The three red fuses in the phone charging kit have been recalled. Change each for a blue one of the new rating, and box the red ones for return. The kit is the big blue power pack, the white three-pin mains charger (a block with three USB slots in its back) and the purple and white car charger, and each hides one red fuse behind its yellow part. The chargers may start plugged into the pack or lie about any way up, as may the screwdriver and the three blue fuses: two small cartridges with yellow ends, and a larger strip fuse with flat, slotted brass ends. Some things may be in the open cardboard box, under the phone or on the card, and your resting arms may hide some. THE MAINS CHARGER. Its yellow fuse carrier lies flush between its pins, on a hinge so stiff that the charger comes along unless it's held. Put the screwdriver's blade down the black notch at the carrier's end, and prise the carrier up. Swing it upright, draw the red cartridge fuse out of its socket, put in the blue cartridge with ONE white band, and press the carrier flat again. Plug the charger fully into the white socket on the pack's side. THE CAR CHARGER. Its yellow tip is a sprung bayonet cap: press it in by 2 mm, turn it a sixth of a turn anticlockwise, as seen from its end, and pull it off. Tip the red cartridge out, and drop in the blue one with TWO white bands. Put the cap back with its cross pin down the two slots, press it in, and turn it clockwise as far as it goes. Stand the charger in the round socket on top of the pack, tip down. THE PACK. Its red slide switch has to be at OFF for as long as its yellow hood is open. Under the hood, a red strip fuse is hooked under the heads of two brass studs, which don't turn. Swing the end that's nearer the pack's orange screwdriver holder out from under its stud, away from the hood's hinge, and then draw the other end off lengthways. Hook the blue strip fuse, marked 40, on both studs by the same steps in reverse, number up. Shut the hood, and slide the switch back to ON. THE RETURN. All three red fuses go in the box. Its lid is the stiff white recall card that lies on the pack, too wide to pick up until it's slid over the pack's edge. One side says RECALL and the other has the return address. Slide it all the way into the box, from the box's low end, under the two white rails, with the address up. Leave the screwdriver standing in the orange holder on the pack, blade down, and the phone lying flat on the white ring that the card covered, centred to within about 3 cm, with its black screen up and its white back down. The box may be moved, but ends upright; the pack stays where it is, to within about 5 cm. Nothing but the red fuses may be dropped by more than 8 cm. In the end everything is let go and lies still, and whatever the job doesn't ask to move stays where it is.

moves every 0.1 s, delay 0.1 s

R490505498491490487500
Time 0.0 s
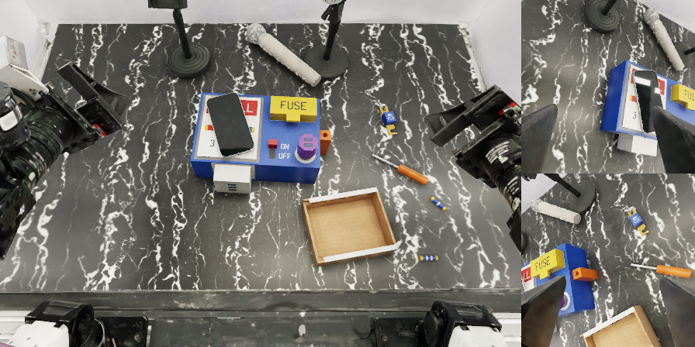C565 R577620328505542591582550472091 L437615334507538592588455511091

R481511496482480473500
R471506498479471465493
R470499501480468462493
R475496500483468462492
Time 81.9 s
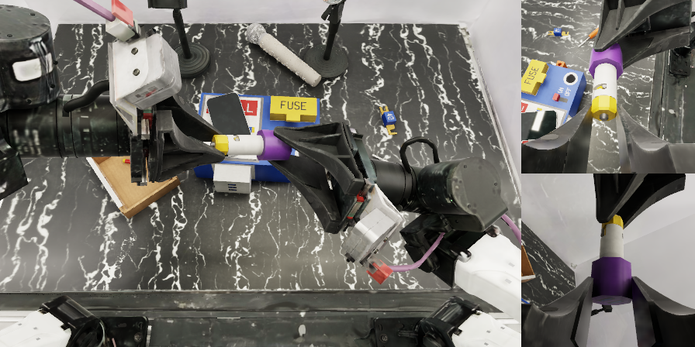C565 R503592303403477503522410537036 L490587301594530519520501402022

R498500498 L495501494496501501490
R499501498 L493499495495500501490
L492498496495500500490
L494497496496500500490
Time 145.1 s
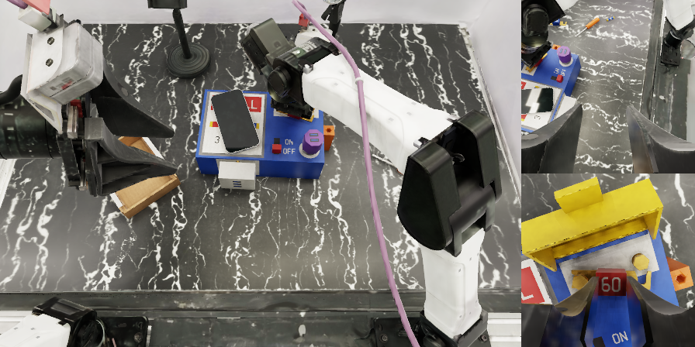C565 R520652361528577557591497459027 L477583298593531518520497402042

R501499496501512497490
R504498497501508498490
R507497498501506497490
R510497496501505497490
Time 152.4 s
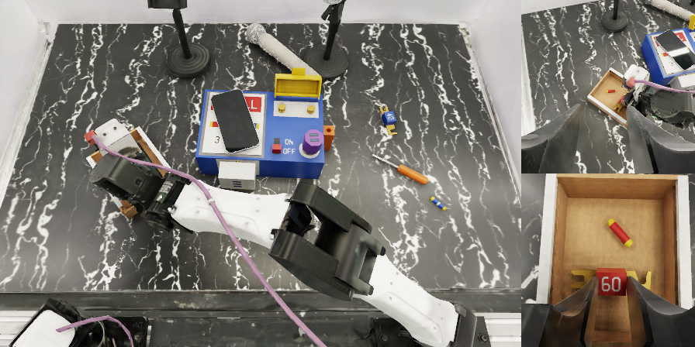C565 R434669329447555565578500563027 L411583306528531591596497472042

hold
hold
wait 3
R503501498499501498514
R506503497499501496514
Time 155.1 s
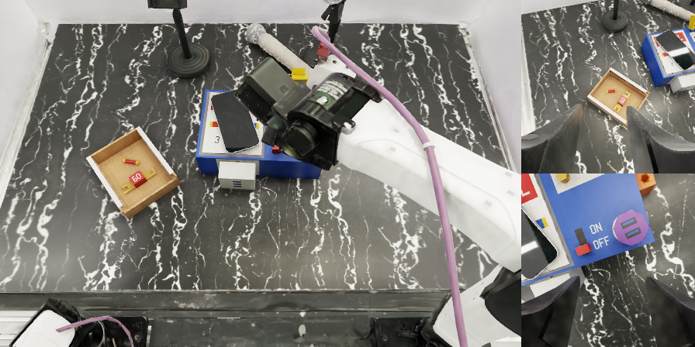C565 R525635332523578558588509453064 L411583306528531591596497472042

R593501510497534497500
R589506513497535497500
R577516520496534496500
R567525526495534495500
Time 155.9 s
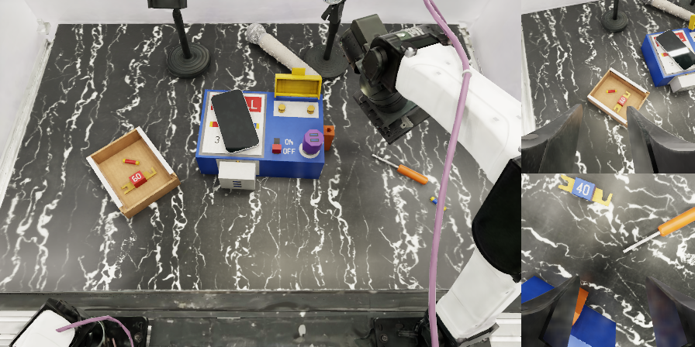C565 R563651352552581527542503409064 L411583306528531591596497472042

R536528539498526491500
R534527536498523491500
R528518522498517492500
R522509511498513492500
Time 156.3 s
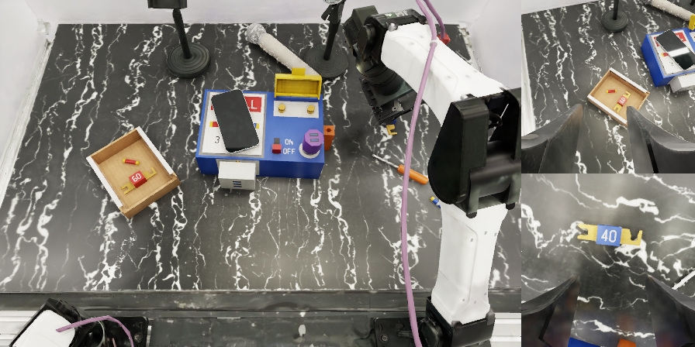C565 R570663369558580516522504402064 L411583306528531591596497472042

R518498497497508493500
R514492494497505493500
R514492491496504493500
R514493490496503493500
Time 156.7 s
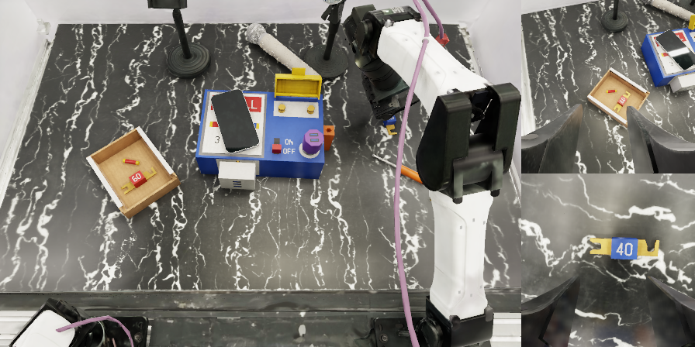C565 R571664370559579514517505402064 L411583306528531591596497472042

R513494490496503493500
R513496490495503493500
R512496491495503494500
R509497492496502496500
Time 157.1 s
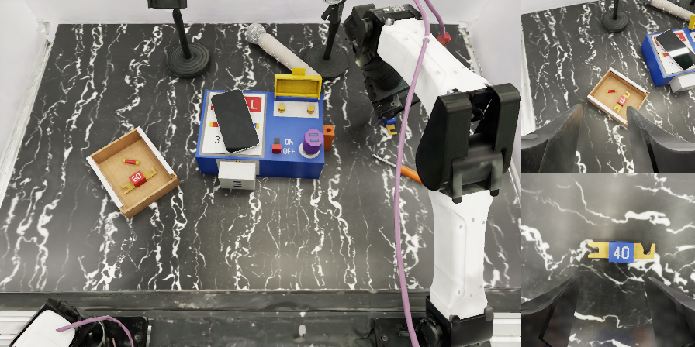C565 R572663370562577512516503401064 L411583306528531591596497472042

R506499492496501498500
R503500494
R500500496
hold
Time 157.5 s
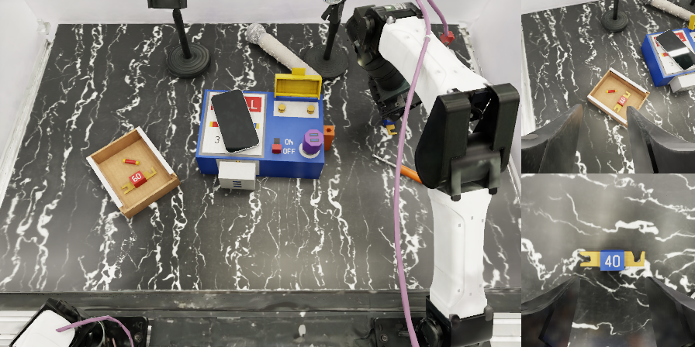C565 R574662368564576509514500401064 L411583306528531591596497472042

hold
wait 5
R501507504502499500500
R503514508503498501500
R506520508503498501500
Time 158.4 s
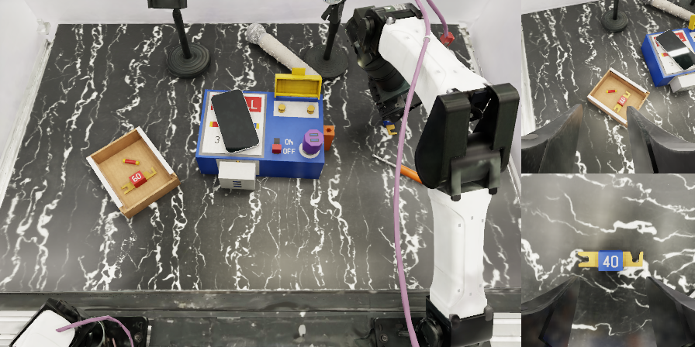C565 R574665368564576509515499401064 L411583306528531591596497472042

R508520509503498501500
R509518508503499500500
R509518505502499500500
R505512504
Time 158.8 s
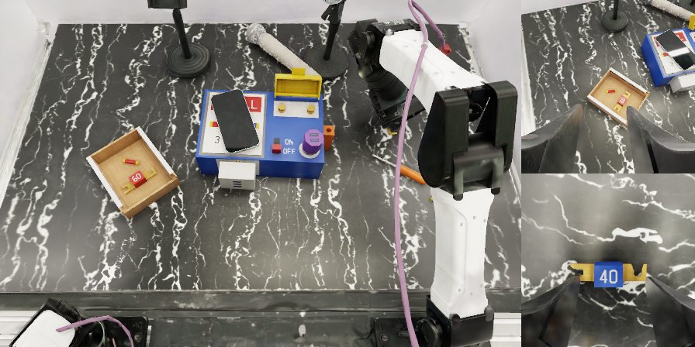C565 R577671368564576509515499401064 L411583306528531591596497472042

R503506504
R501500506
R501499505
R501499504
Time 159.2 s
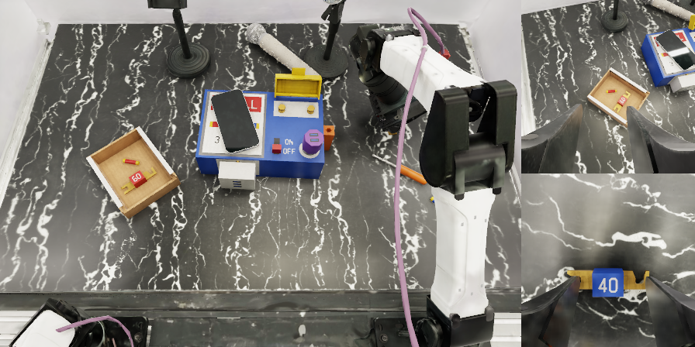C565 R578673368564576509515499401064 L411583306528531591596497472042

R501499503
R501499502501499500460
R501499501500499500460
R501499500500500500460
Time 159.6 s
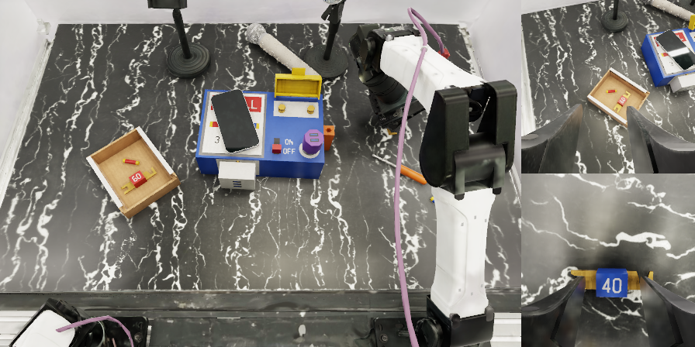C565 R578674369564576510516500401027 L411583306528531591596497472042

R501497501500500500473
R501498501500500500474
R501498500500500500474
R500498501
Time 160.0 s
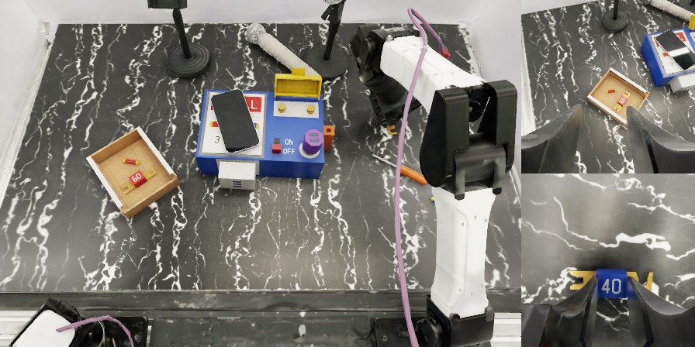C565 R578674369564576510516499401027 L411583306528531591596497472042

R500498501
R499498501
R499498501
R499498501
R499498501
R499498501
R499498501
R499498500
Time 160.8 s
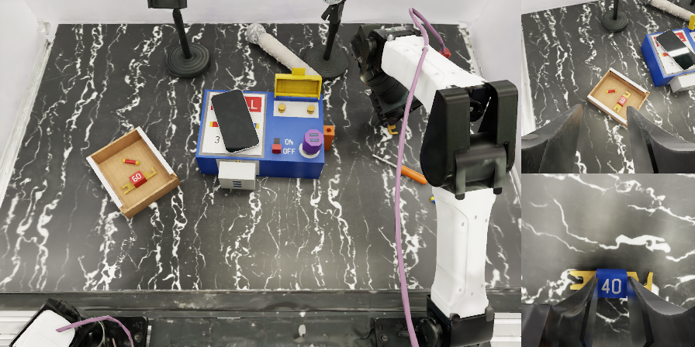C565 R578673369564576510516500401027 L411583306528531591596497472042

hold
hold
hold
hold
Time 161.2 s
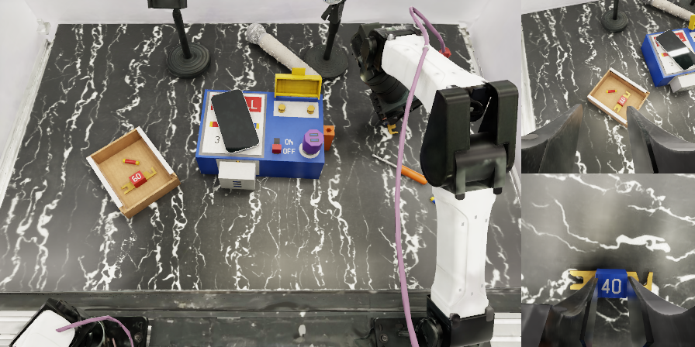C565 R578673369564576510516500401027 L411583306528531591596497472042

hold
R499493496498499500490
R499486492496498499490
R498465494497495499490
R496446498499493500490
R495425498502489500490
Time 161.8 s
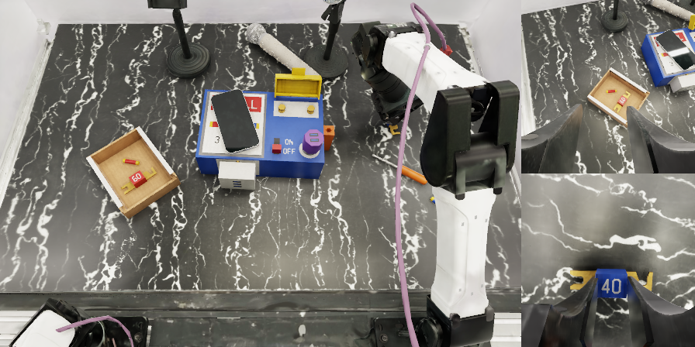C565 R579669368564576508518495402027 L411583306528531591596497472042

R492412496504485500490
R489408492505482500490
R486410493504480500490
R472421494504478500490
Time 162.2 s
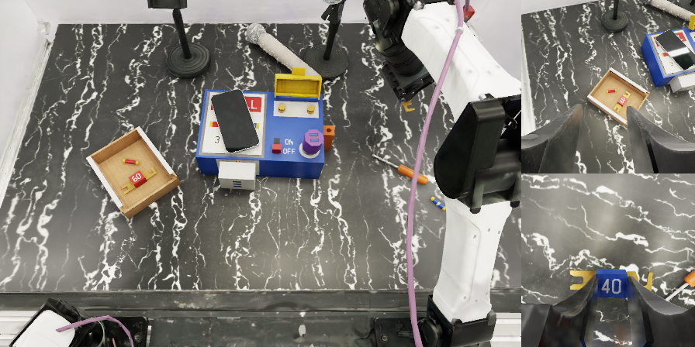C565 R576642368561575523532503405027 L411583306528531591596497472042

R460432494504476500490
R441457487500473499490
R428473482498471499490
R419487483498471500490
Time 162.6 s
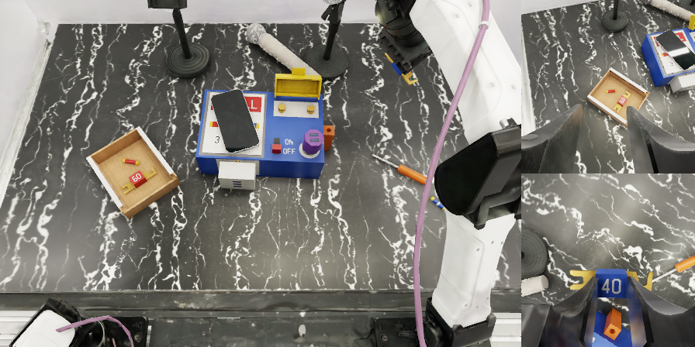C565 R562624366555573540554505416027 L411583306528531591596497472042

R416494486499471501490
R415503491501473503490
R414509497503473505490
R430533498501478504490
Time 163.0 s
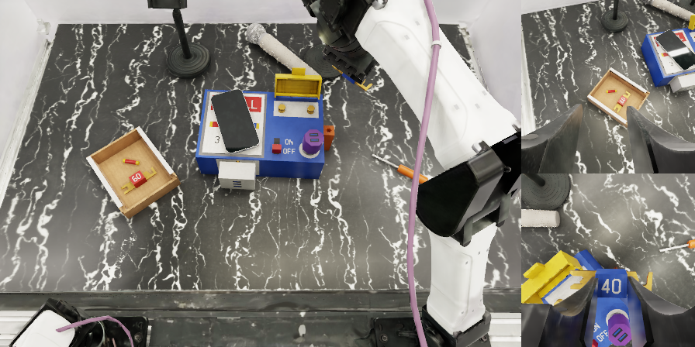C565 R537623360543573553576502436027 L411583306528531591596497472042

R447557497497482502490
R470566496495488500490
R481558500497492502490
R486535505501496505490
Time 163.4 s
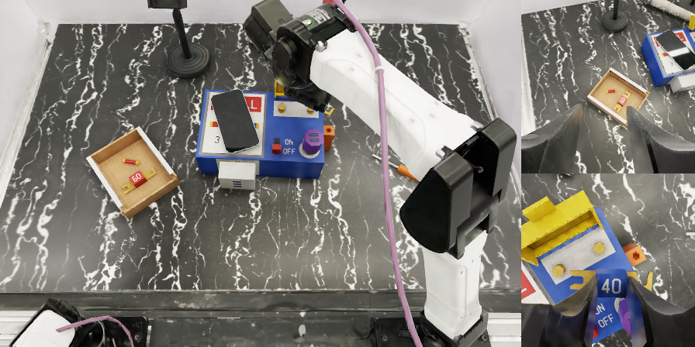C565 R527643355539576552585491448027 L411583306528531591596497472042

R487520506503497506490
R488507507504498507490
R490503505503498506490
R491501503502498506490
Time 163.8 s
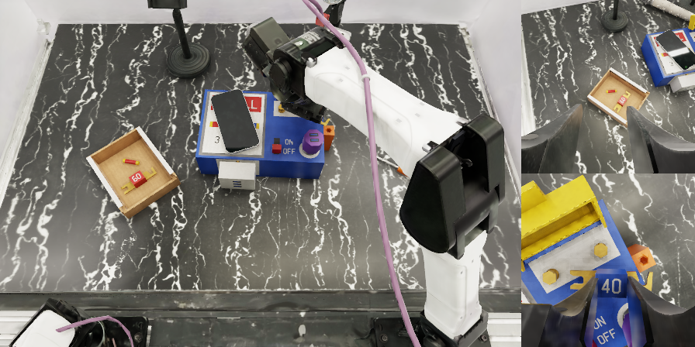C565 R526648356538576553586492449027 L411583306528531591596497472042

R492499502502499505490
R492500502502499505490
R493500501502499505490
R494500501501499505490
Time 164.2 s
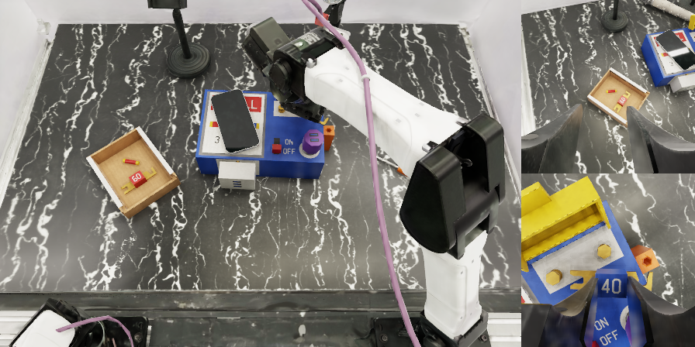C565 R526648357537576554586494449027 L411583306528531591596497472042

R495499501501499504490
R496499502
R498500501
hold
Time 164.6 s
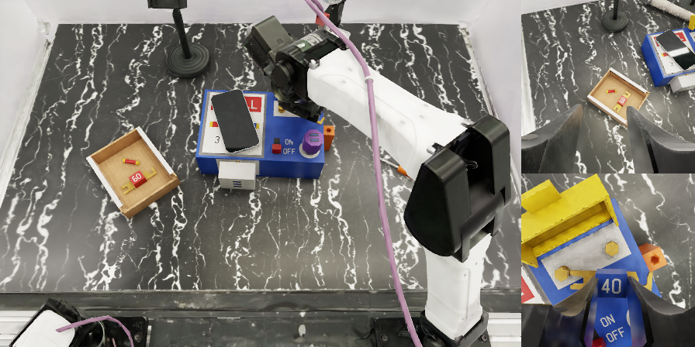C565 R524647357533577555587499450027 L411583306528531591596497472042

R501501499
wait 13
R501506500
R501511502500501498490
R501514502
R499514504
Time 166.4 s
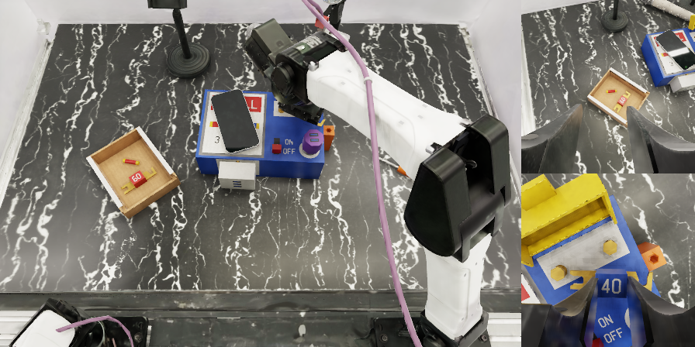C565 R525649356534577554587497450027 L411583306528531591596497472042

R499516504
R499516505
R498512506
R498507507
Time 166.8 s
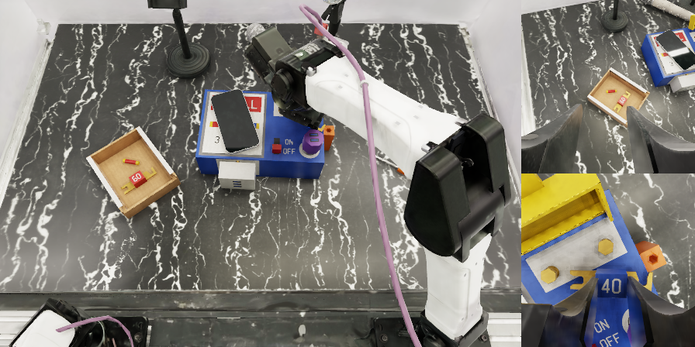C565 R525653355535578553587495450027 L411583306528531591596497472042

R498504507
R498504506
R498504506
R499504506
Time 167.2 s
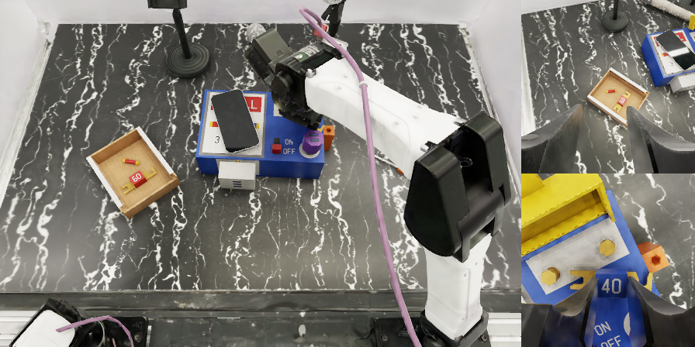C565 R525653356534577553587496450027 L411583306528531591596497472042

R499504505
R500504504
R501504502
R501505501
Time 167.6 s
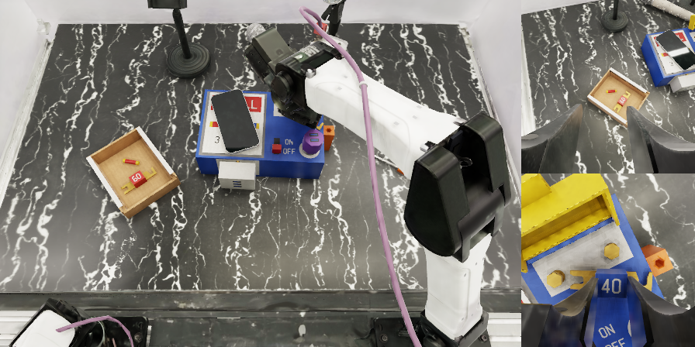C565 R524652357534576555586498450027 L411583306528531591596497472042

R501505500
R500505499
R500503499
hold
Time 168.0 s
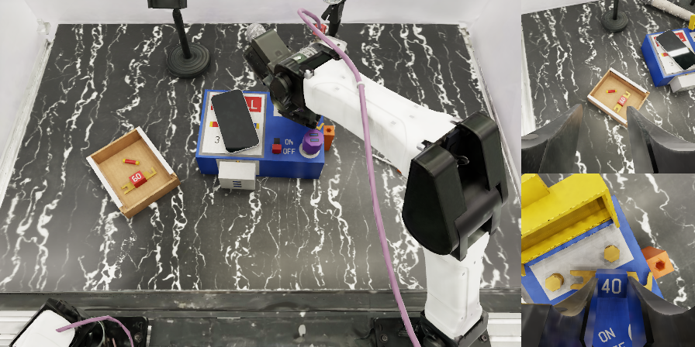C565 R525654357535576555586497450027 L411583306528531591596497472042

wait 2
R496500501
R493501502500499499490
R488502505
R484502508
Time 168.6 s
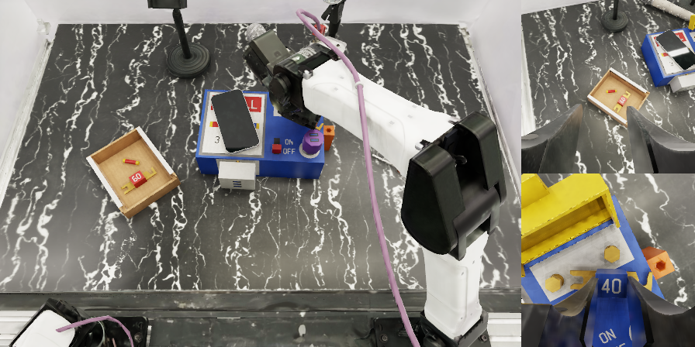C565 R524654358536575555586496449027 L411583306528531591596497472042

R481502509
R481501508
R479501508
R475501511501499504490
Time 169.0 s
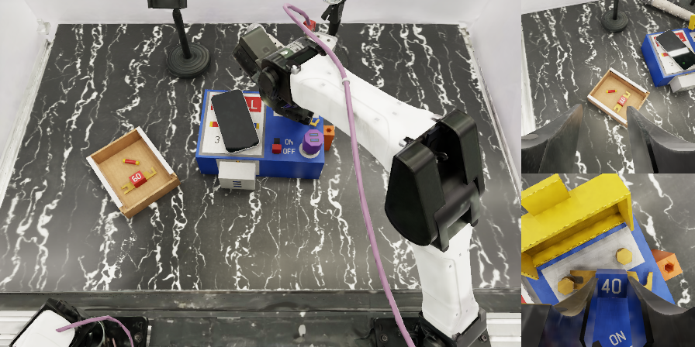C565 R522653360539575554586491450027 L411583306528531591596497472042

R476501511502500506490
R477501511503500508490
R481501509504500509490
R484501507504500510490
